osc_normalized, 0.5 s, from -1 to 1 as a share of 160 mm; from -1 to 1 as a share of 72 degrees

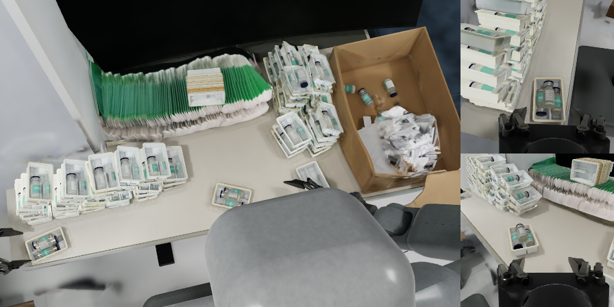R 372 -183 54, 56 66 -50, 75 -66 -1, 74. L 380 459 66, 12 -59 -80, -98 -20 0, 74. Camera -18 38 1350, 38 -9 -92, -23 -97 0

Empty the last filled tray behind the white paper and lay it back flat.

[-0.018, 0.211, 0.017, -0.003, -0.005, 0.164, -0.68, 0.000, 0.000, 0.000, 0.000, 0.000, 0.000, -0.69]
